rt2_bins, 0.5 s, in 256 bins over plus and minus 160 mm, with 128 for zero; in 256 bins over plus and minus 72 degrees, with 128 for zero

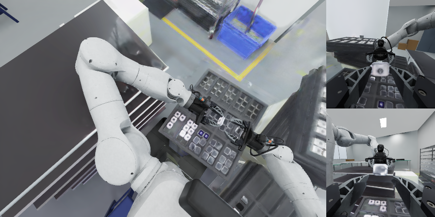R 347 -47 317, -18 98 12, 98 19 -9, 60. L 337 8 338, 18 -96 -21, -98 -20 8, 43. Camera 93 144 939, 19 16 -97, 65 -76 0

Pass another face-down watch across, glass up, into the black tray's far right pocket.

0 124 153 132 128 128 128 59 128 128 128 128 128 128 255
